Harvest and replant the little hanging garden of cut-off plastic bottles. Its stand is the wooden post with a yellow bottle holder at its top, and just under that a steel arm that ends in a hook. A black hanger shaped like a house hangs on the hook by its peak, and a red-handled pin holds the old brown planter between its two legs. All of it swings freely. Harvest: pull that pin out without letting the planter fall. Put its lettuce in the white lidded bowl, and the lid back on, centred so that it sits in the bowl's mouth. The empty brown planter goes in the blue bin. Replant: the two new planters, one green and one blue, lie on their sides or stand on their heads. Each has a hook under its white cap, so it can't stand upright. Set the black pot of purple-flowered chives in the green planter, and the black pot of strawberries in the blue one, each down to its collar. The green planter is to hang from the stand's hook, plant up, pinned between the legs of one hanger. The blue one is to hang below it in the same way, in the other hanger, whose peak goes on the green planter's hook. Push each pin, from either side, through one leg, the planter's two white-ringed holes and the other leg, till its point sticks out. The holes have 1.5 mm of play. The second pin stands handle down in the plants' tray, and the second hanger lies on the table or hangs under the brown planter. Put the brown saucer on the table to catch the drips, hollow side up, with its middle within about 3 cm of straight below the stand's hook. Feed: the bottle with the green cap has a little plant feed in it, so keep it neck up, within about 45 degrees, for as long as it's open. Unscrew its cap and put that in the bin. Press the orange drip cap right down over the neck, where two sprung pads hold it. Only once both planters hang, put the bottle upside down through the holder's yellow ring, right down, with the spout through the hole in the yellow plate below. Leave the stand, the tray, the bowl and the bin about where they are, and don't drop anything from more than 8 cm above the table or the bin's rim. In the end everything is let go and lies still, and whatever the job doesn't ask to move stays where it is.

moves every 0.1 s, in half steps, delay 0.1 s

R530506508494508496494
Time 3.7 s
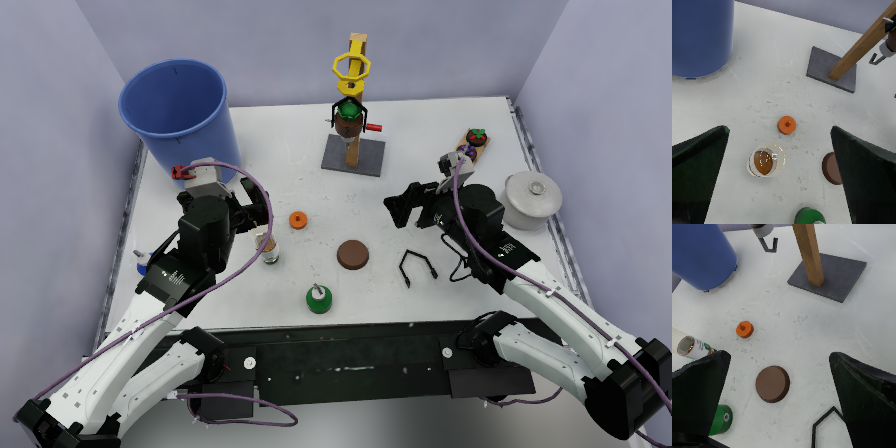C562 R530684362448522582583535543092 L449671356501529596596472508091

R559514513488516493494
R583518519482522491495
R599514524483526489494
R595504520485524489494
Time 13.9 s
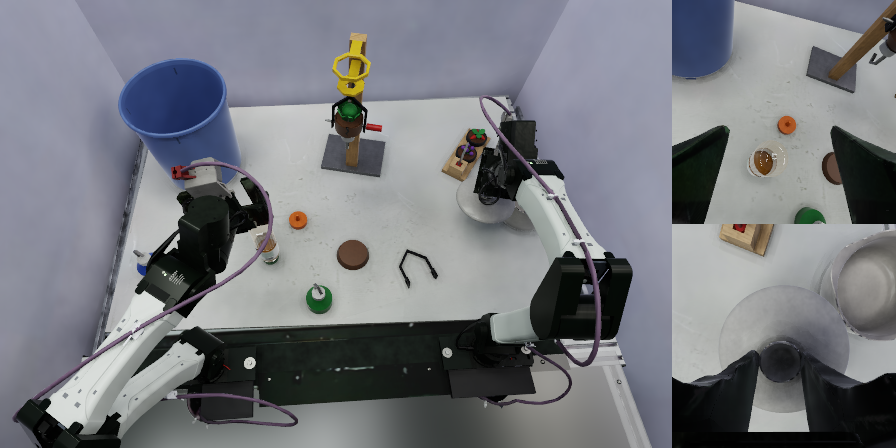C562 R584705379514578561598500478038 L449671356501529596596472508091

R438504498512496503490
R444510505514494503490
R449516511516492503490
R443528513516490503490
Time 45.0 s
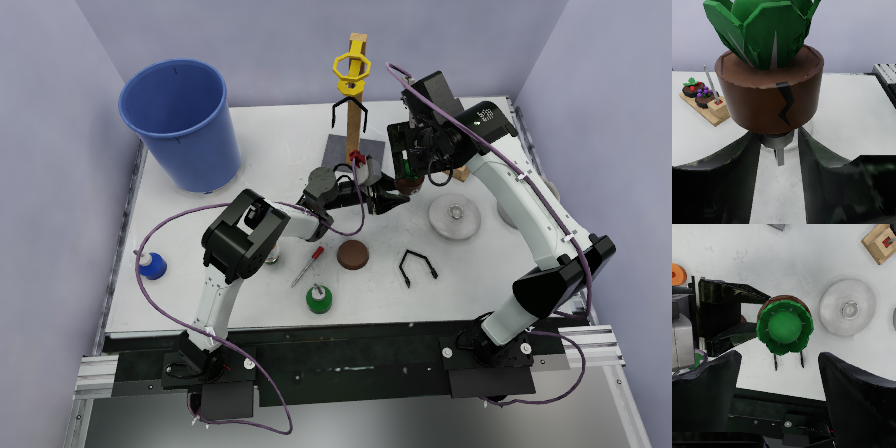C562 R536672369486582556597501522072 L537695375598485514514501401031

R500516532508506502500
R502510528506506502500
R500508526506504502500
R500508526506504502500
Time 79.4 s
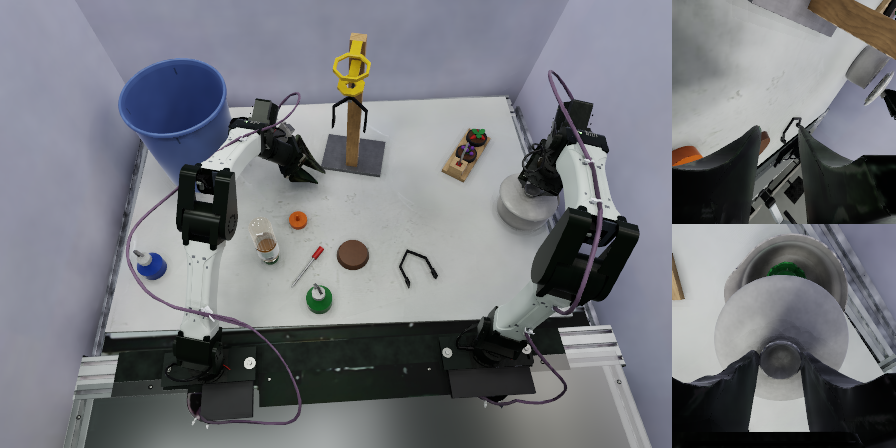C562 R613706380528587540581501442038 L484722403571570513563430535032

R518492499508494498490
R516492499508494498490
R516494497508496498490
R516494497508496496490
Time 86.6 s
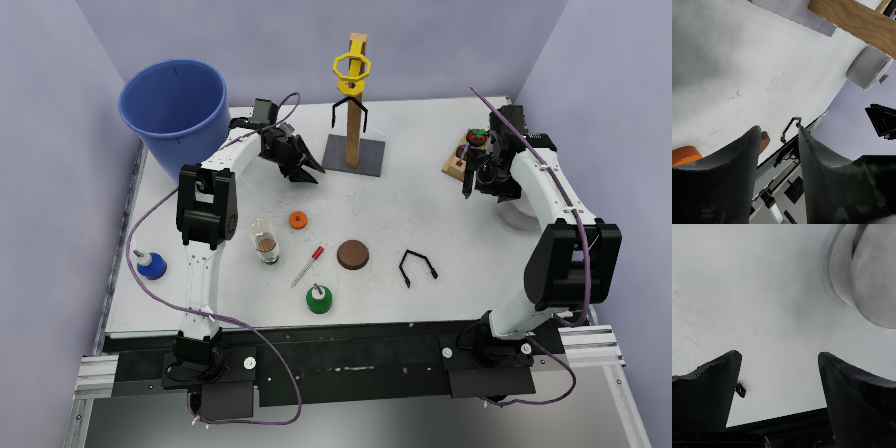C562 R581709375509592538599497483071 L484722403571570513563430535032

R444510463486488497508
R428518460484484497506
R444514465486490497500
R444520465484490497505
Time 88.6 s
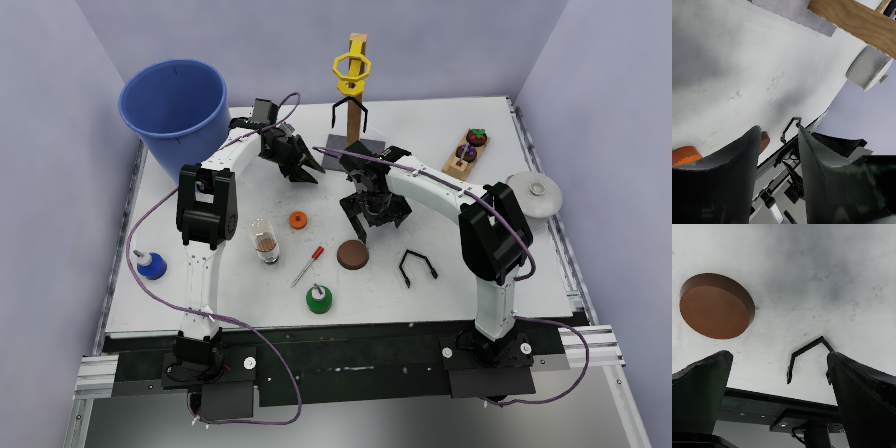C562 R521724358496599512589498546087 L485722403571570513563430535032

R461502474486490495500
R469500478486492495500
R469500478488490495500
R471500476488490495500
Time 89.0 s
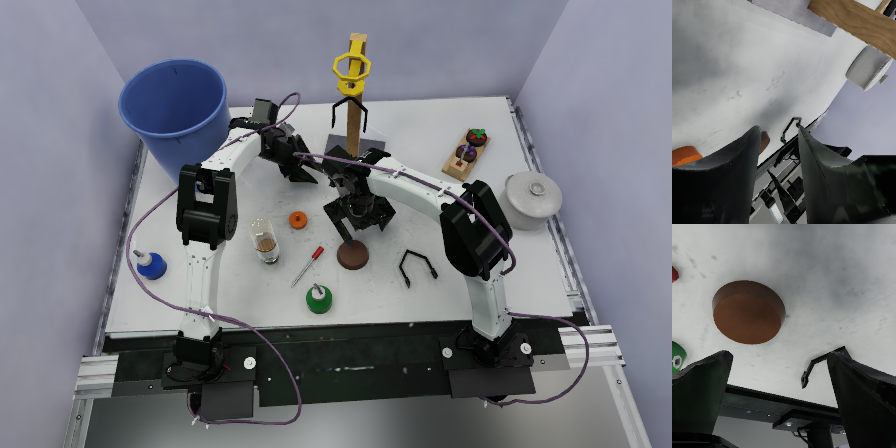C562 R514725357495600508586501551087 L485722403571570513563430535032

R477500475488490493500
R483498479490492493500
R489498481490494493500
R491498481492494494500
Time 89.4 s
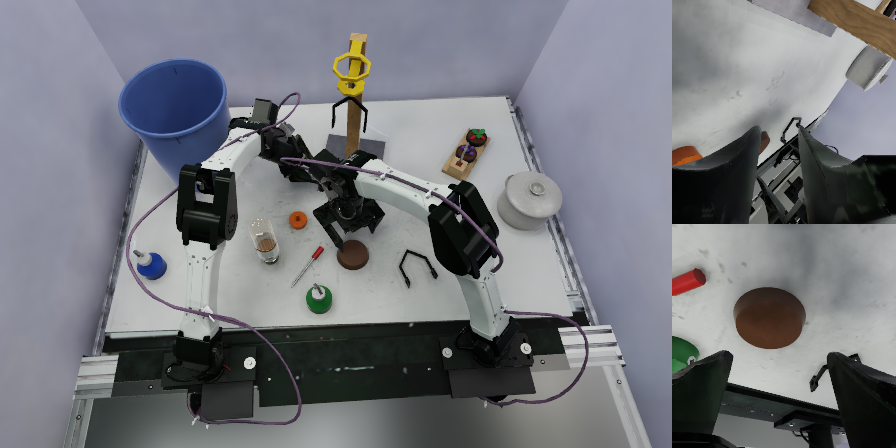C562 R508726355494600505583502555087 L485722403571570513563430535032

R491496483492494494500
R491496483492494494500
R495496486492496496500
R501494486492496494500
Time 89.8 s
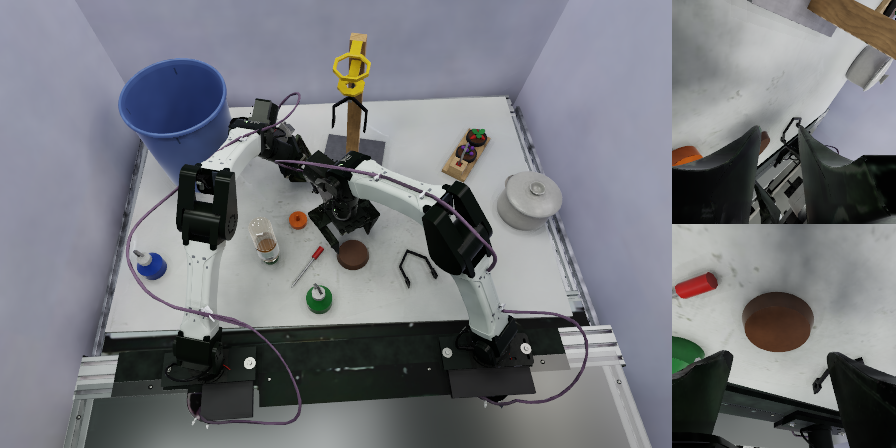C562 R506727354494600504582502557087 L485722403571570513563430535032

R507494486492498494500
R507494486494498494500
R507494488494500494500
R507494488494500494500
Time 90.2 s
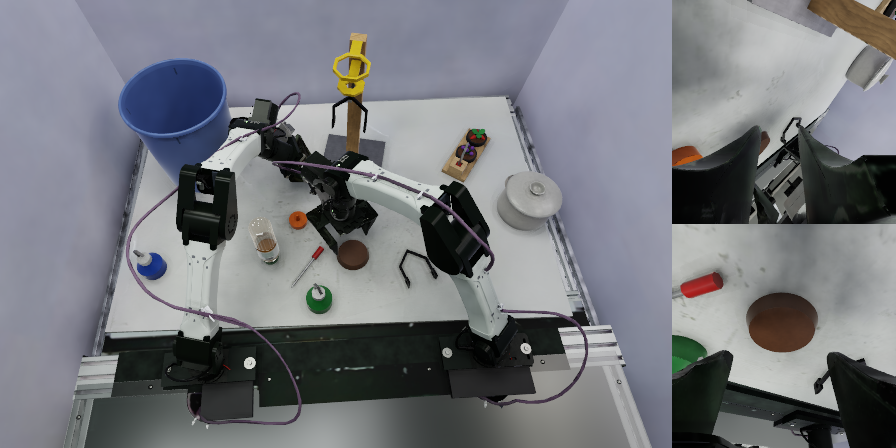C562 R505727354494600503582503558087 L485722403571570513563430535032

R507494490496500496500
R506496492
R504498494
R502498496
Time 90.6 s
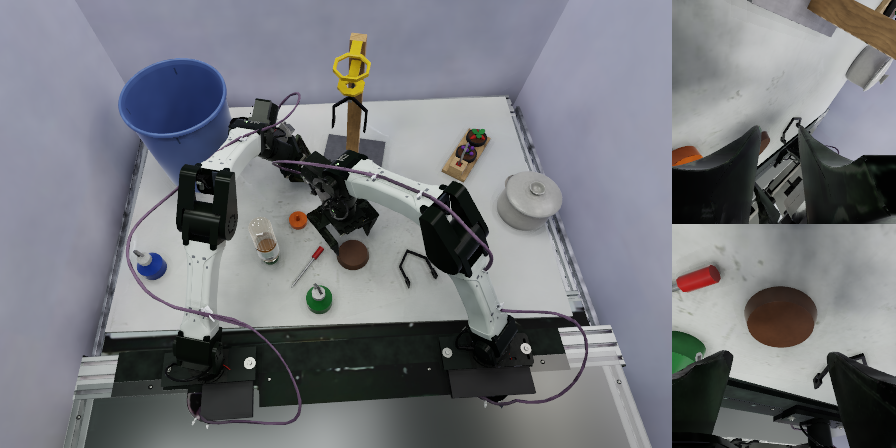C562 R506726353496600502582502558087 L485722403571570513563430535032

hold
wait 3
R500520498
R500536496
R502548494
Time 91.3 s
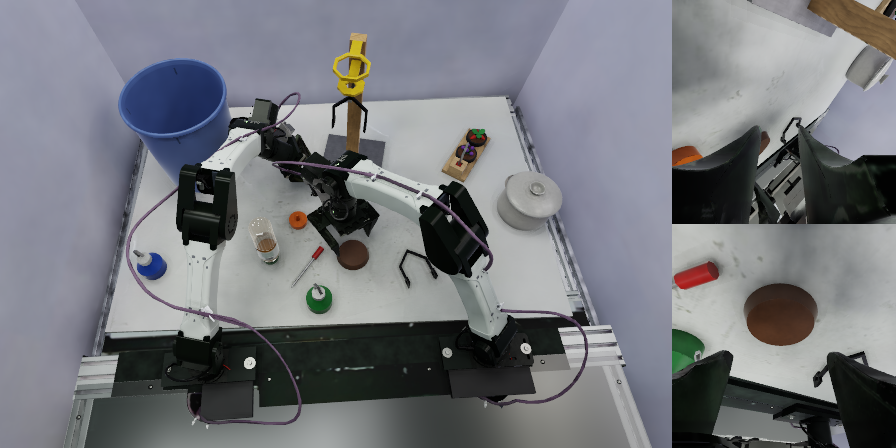C562 R507727352497600501582502558087 L485722403571570513563430535032

R498542500
R492536506
R492532508
R494534508
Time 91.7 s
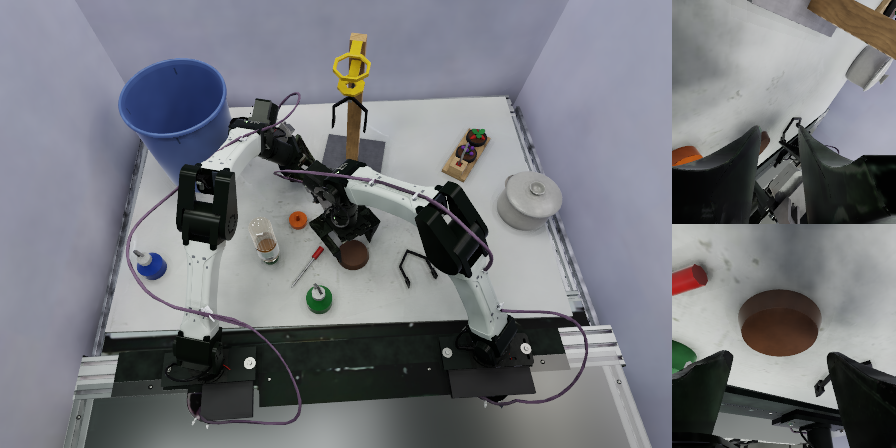C562 R508732351498600500581502558087 L485722403571570513563430535032

R496534504
R496534504
R498536502
R498538502
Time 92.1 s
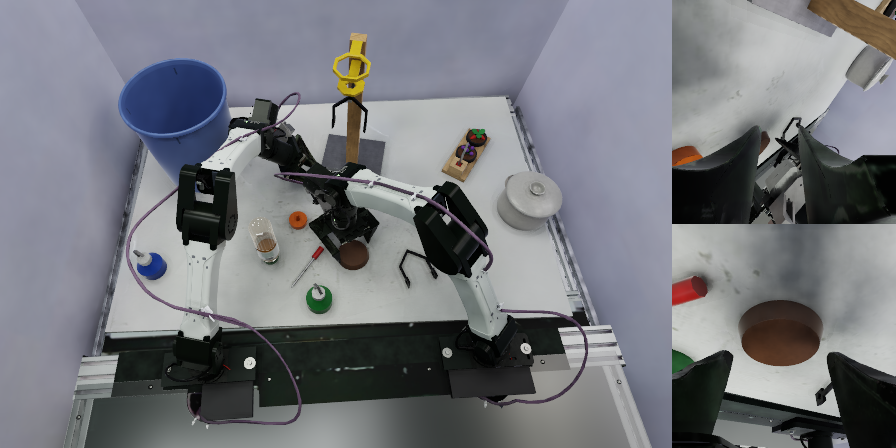C562 R507734352496600501581502558087 L485722403571570513563430535032

R500534502
R500528502
R500522500
R500518500
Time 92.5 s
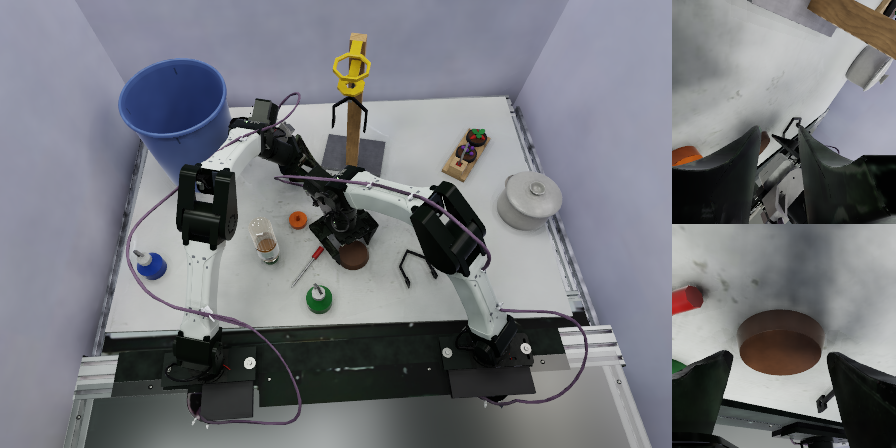C562 R507737352496600502581502558087 L485722403571570513563430535032

R500518500
R502516500
R500510500
hold
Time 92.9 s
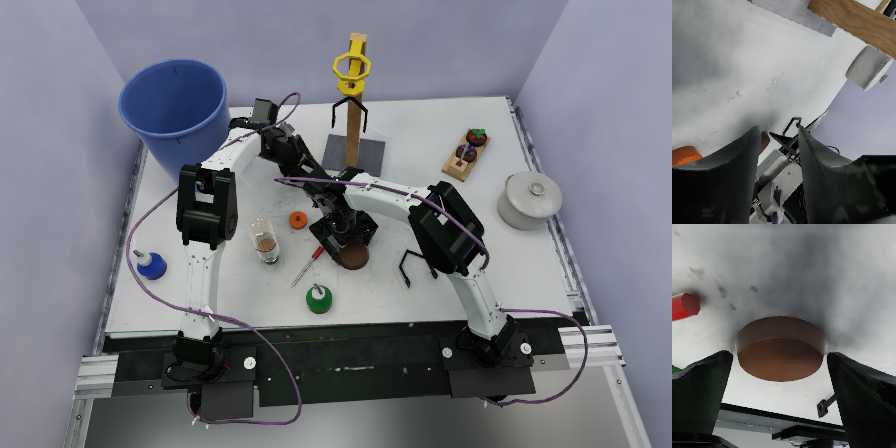C562 R507739352497600501581502558087 L485722403571570513563430535032

hold
hold
R500498500500500500460
R500498500500500500460
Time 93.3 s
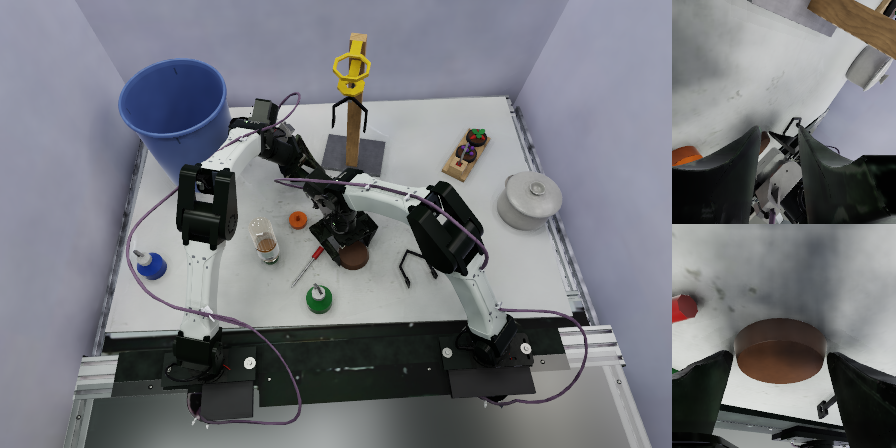C562 R507739352497600501581502558084 L485722403571570513563430535032

R498498500500500500460
R500498500500500500460
R500498500500500500460
hold
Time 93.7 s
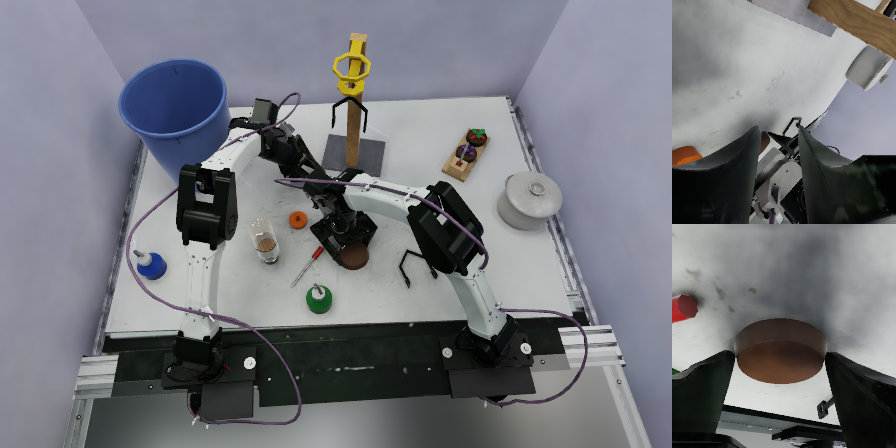C562 R507739352497600501581502558083 L485722403571570513563430535032

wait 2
R494470506502500504490
R489440509506500506490
R485430511506500508490
R487420511509502515490
R494414506511502519490
R498414502514504531490
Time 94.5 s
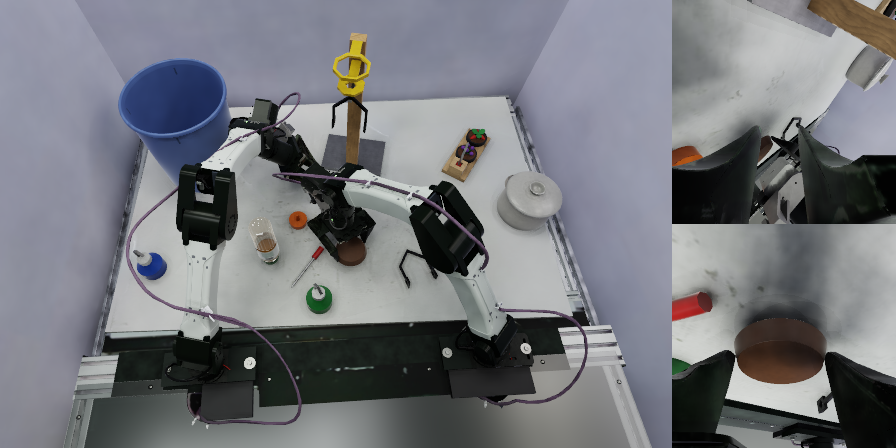C562 R505734353494600503581504558083 L485722403571570513563430535032

R498418502518506543490
R500434506519508549490
R493446520523510555490
R486454531527512560490
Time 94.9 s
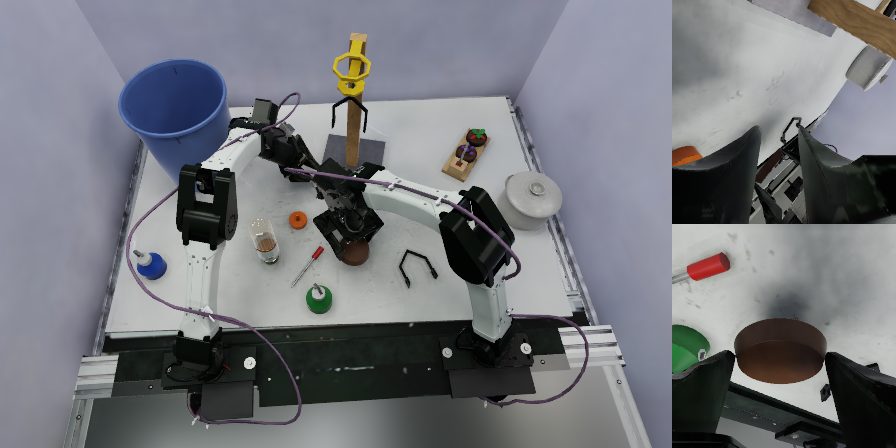C562 R507726350478597508581513557083 L485722403571570513563430535032

R482456535526512562490
R476454539526510562490 L511486477492504494500
R472452542527510560490 L521470451485506487500
R472452542525508554490 L528460437481506483500
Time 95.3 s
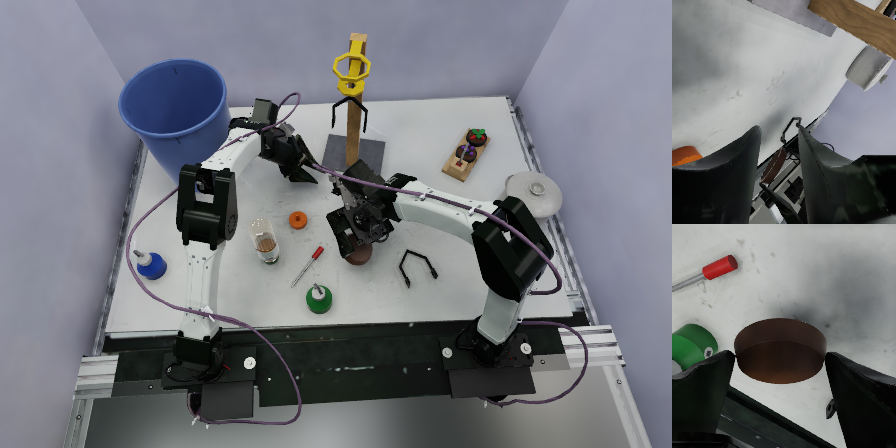C562 R508726350461591515580526554083 L485722402571569513562430535032

R474454539525508552490 L535446418475508477500
R476454539525508552490 L541428412476510473500
R478454537525508550490 L539424420478508473500
R478450541527508552490 L537422418476508473500
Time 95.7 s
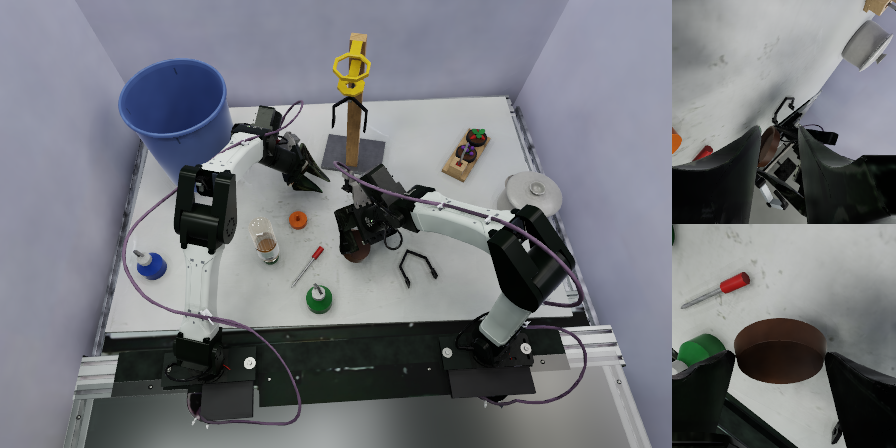C562 R507726352446581522577536553083 L489718393576564503558429540032

R475446545527506552490 L535430418474508472500
R477444545527506550490 L533436422473508474500
R480444541526504542490 L526448437477506479500
R479440543529506546490 L516460459483504485500
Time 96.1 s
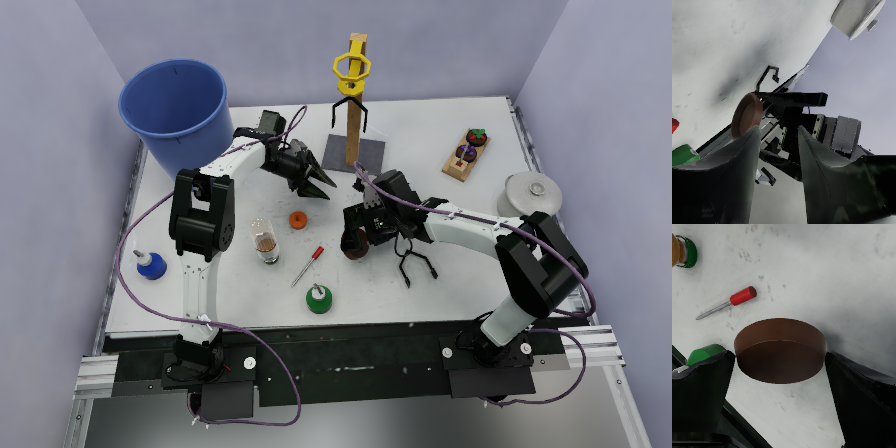C562 R507726354435571528572546552083 L493711383583556495552427544032

R481438545531506554490 L507470474489502489500
R485440551534508562490 L503478482490500493500
R485436557536510566490 L503480484492500494500
R480430561540508568490 L501480484492500496500
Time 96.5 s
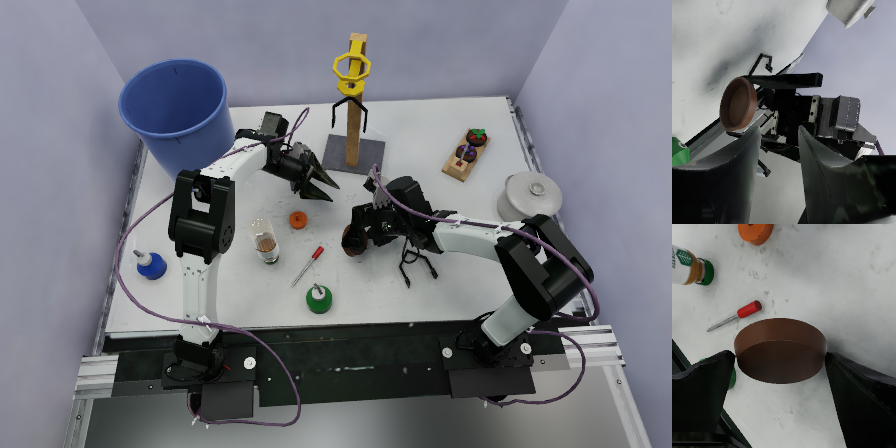C562 R507726357425557535566555552083 L495709381584553493550427546032

R477430559538506564490 L501480484494500496500
R481438551535506556490 L501482486494500496500
R485438545533504550490 L501486490
R490436541535504546490 L502494496
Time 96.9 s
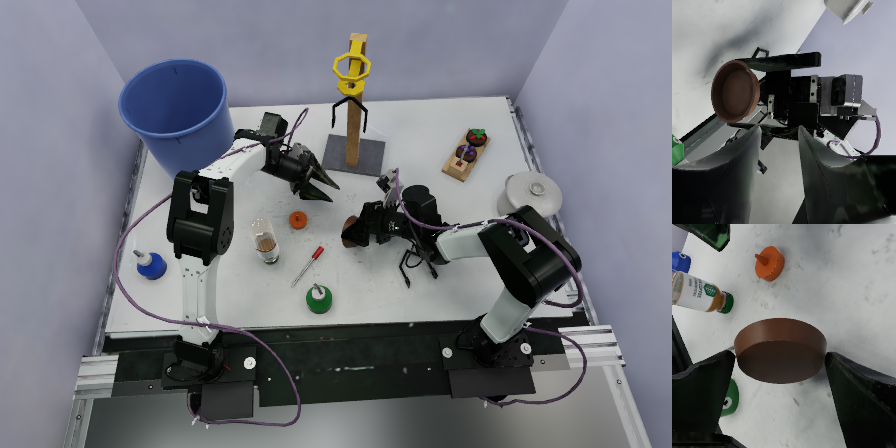C562 R505725362417535543555564553083 L495707379585552492549427548032

R494438542533506546490
R498444538532506540490 L500504500
R500444528528504532490 L500506500
R501442522525502523490 L500506500
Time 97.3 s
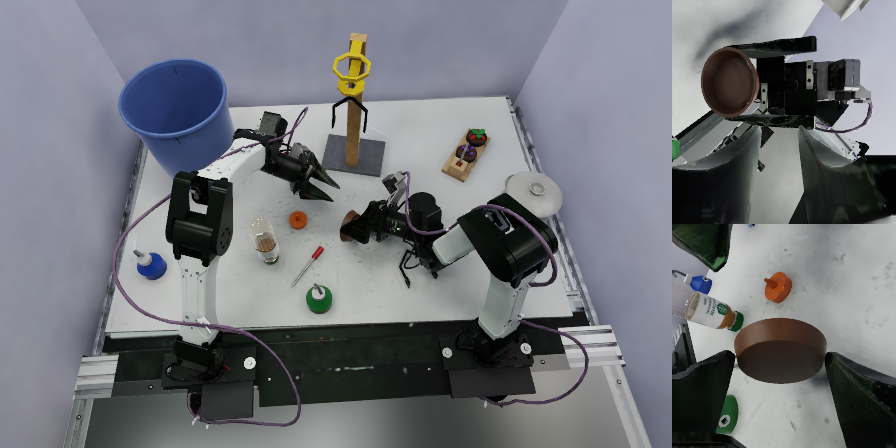C562 R503724366414520547547569556083 L495706379586551491548427548032

R501442518523502519490 L500506500
R503454514519502513490 L500506500
R505462512515502511490 L500504500
R507470512514502509490 L500504500
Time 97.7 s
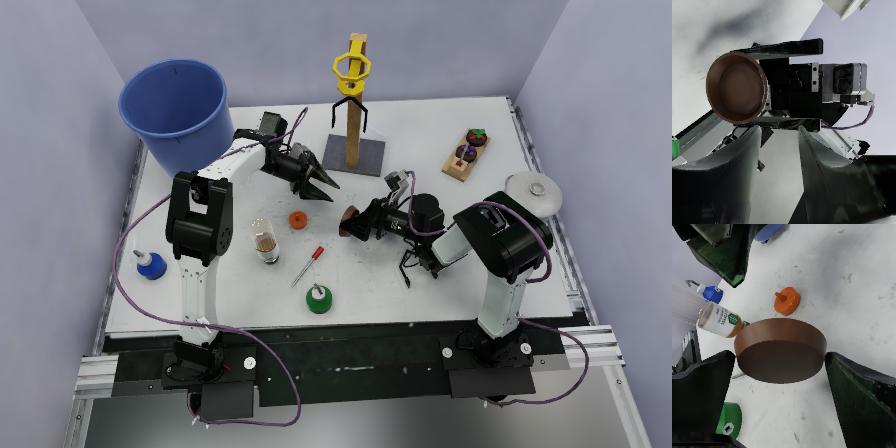C562 R502720367413512548543568560083 L495706379586551491548427549032

R505474510512502507490 L500504502
R504480506510500505490 L500504500
R502488502 L500504502
R500494500 L500504500
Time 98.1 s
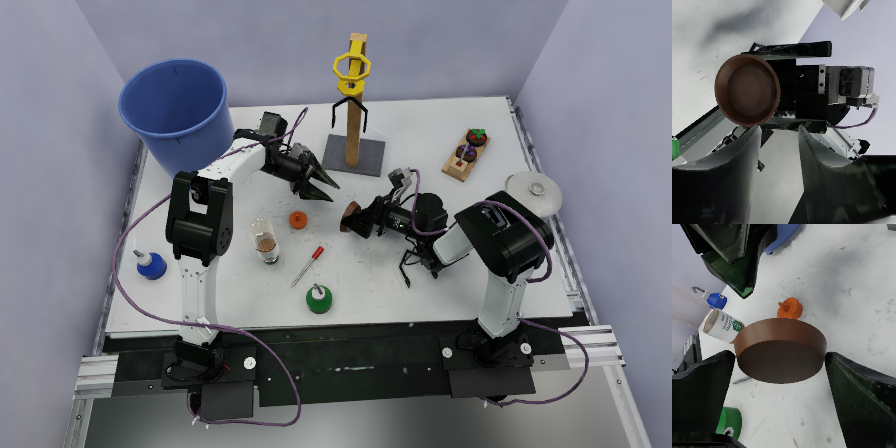C562 R503718368413508549541567562083 L495706379586551491548427549032

L500504502
L500504502
L500504502
L500504500
L520510499
L536514496
L540516496
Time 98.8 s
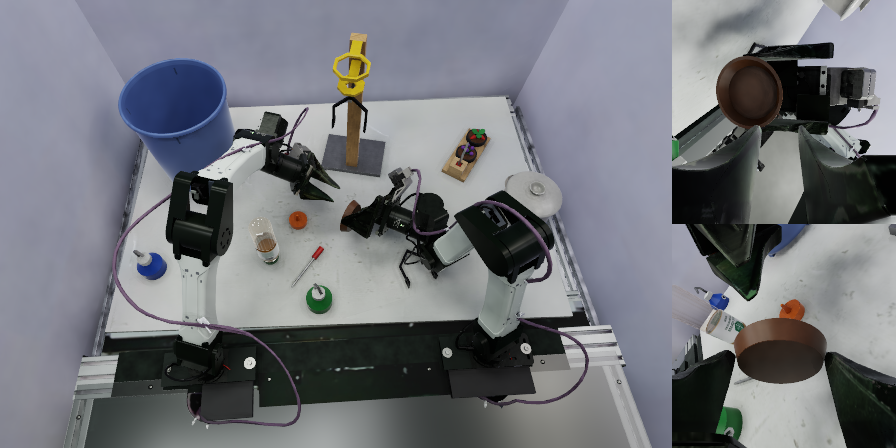C562 R503717368413506549540566563083 L496706378586551491548427548032

L538518500
L530518508
L523520513504494502500
L515520513504494504500
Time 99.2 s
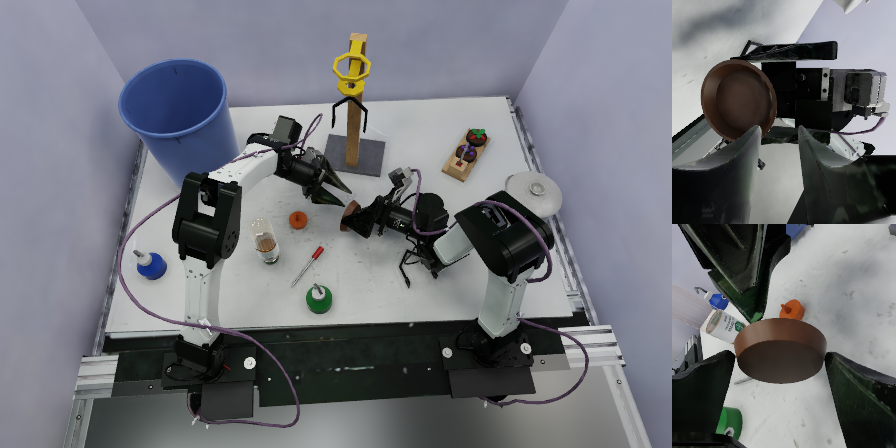C562 R503717368413506549540566563083 L502707376586550489549427548032

L511522513504494504500
L513522511502496504500
L515524511502496504500
L515524511502496504500
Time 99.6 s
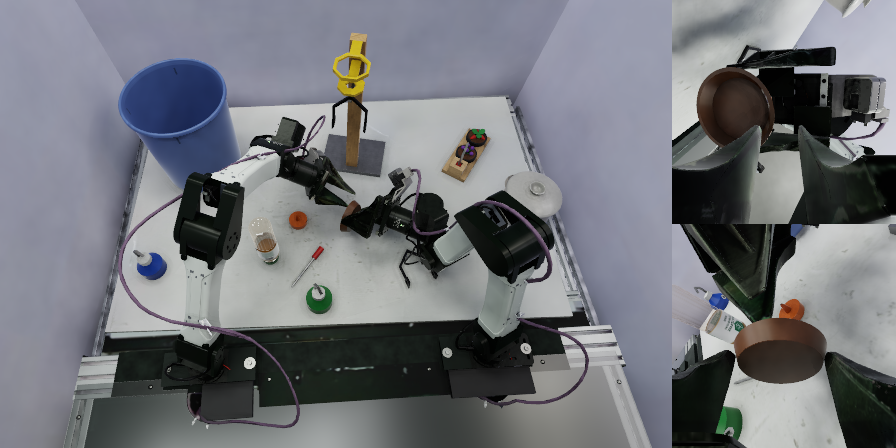C562 R503717368413507549540567563083 L504708376586550490548426547032

L515528511502496504500
L509528511500496504500
L505528510500496504500
L501524510500496506500
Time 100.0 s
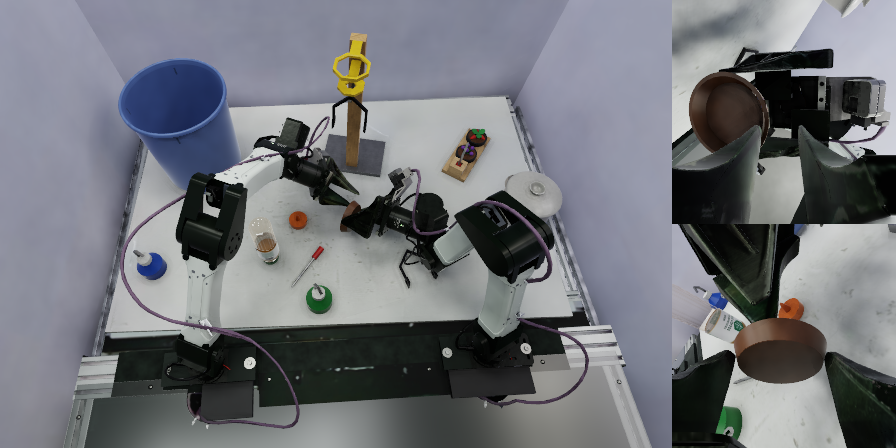C562 R503718368413507549541567563083 L507709376586549490548426547032

L499522512500496506500
L499522510500496506500
L499522510500496506500
L499518510500496504500
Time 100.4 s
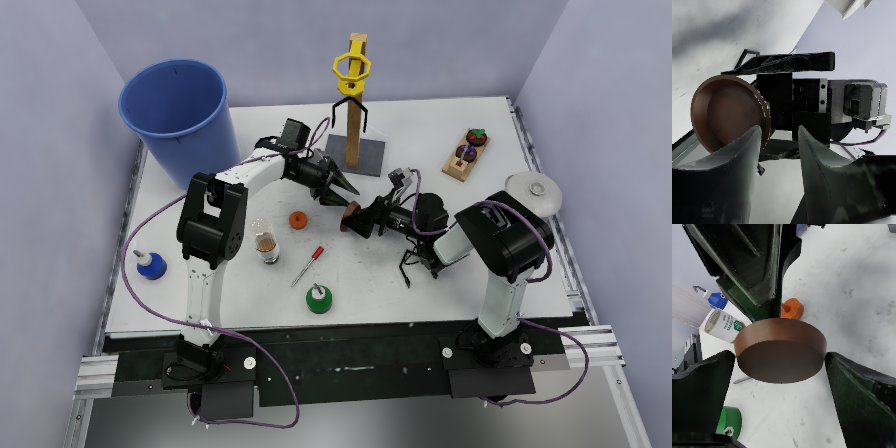C562 R503718368413507549541566563083 L507710377586550490549427547032

L500512508
L500504506
hold
hold
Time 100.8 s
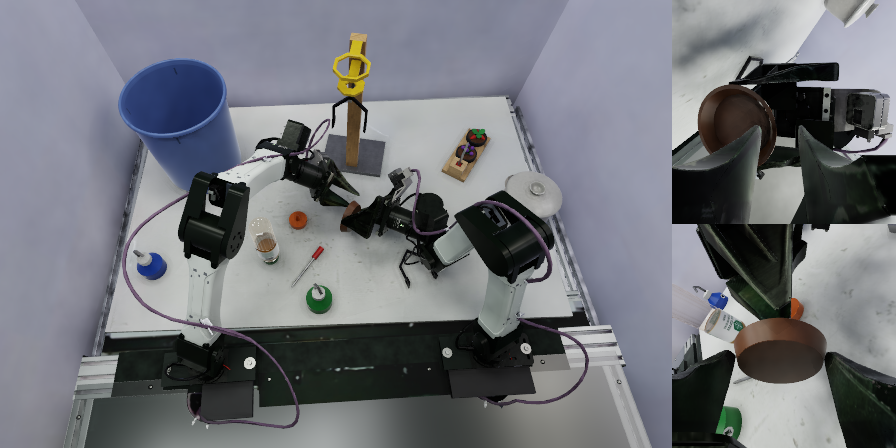C562 R503718368413507549541566563083 L507712378585551491549427548032

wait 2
L498502496
L496504494500502502500
L496504494500502502468
L498500496500502502468
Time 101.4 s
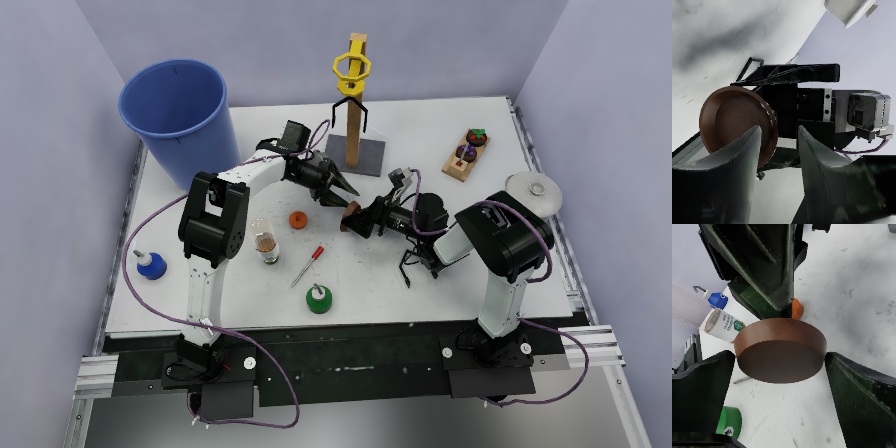C562 R503718368413507549541566563083 L507712378585552491549427548026

L498500496500502502480
L498498496
L500500496
L500498496
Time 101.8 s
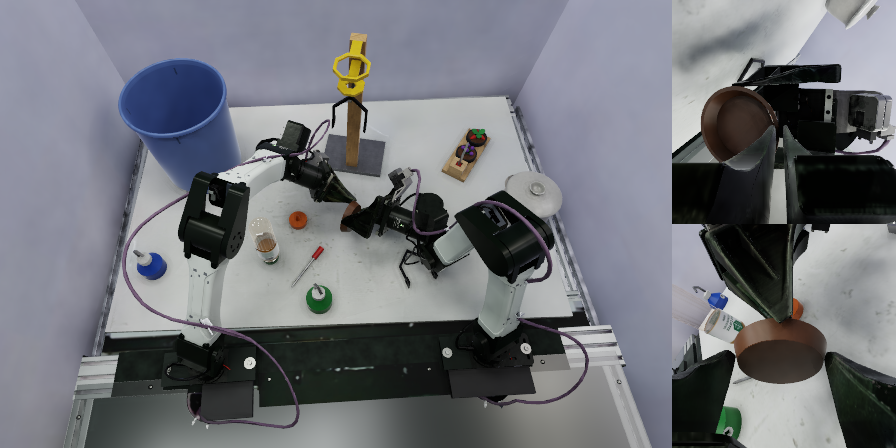C562 R503718368413507549541567563083 L507712378585552491549427548005

L500498496
hold
R500496502
R500496502
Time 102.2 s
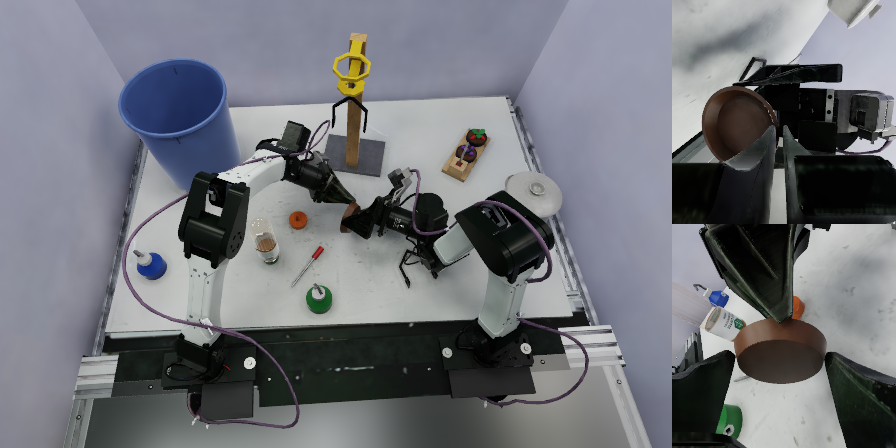C562 R503718368413508548540567563083 L506713377585552491550428548005

R500496502
R500496502
R500496502
R500496504
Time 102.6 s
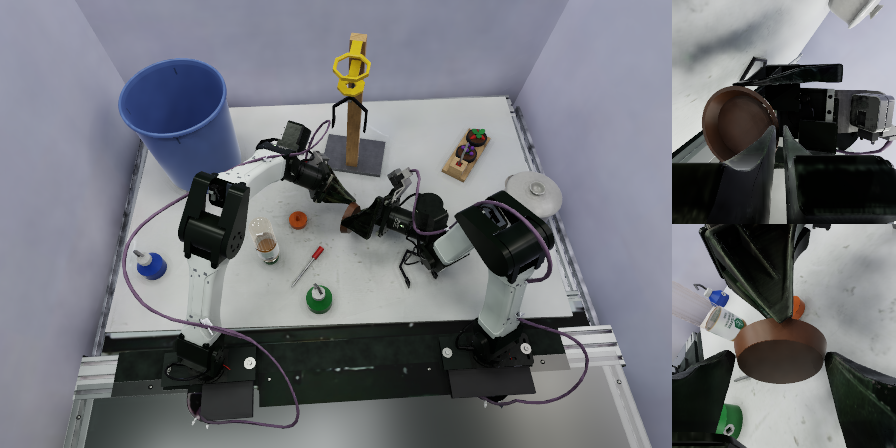C562 R503718368413508548540567563083 L506712377584553491550428548005

R500496502
R500496502
R500496502
R500496502500502500514
R502496502500502500509
R502496502500502500508
hold
